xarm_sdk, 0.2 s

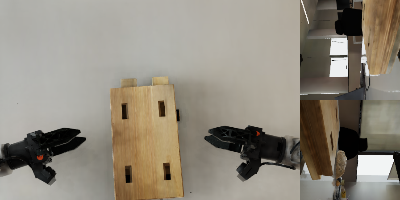R 260 -128 107, 24 97 -1, -1 1 100, 65. L 268 134 106, 26 -96 0, 0 0 -100, 65. Camera 91 0 948, 28 -1 -96, -4 -100 0
right.set_servo_cartesian([260.3, -127.8, 106.6, 90.3, 0.6, 165.9])
right.set_gripper_position(705)
left.set_servo_cartesian([267.9, 133.8, 106.2, -90.1, -0.2, -164.8])
left.set_gripper_position(712)

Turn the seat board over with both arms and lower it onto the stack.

finish()
